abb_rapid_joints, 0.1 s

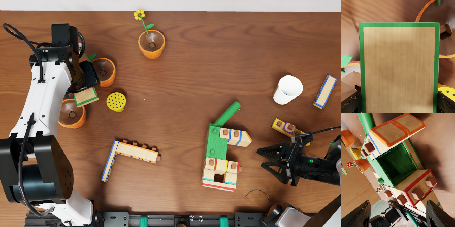R joints -38 79 37 -71 -51 -5, 176 -225 117, 31 76 -57, -56 -34 -75, 50. L joints 4 103 83 -57 -5 -20, 388 297 143, 24 13 -96, 43 -90 -1, 63. Camera 24 31 901, 34 0 -94, 0 -100 0
T_ROB_R: MoveAbsJ [-37.8,78.8,36.7,-70.7,-51.3,-4.8], vmax, fine, tool0;
T_ROB_R: g_MoveTo 50.2;
T_ROB_L: MoveAbsJ [3.6,103.1,83.3,-56.5,-5.3,-20.3], vmax, fine, tool0;
T_ROB_L: g_MoveTo 63.0;

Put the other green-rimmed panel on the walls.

T_ROB_R: MoveAbsJ [-39.3,78.8,36.6,-71.7,-54.4,-6.1], vmax, fine, tool0;
T_ROB_R: g_MoveTo 51.0;
T_ROB_L: MoveAbsJ [-7.2,104.6,86.8,-58.1,-8.2,-27.6], vmax, fine, tool0;
T_ROB_L: g_MoveTo 22.4;
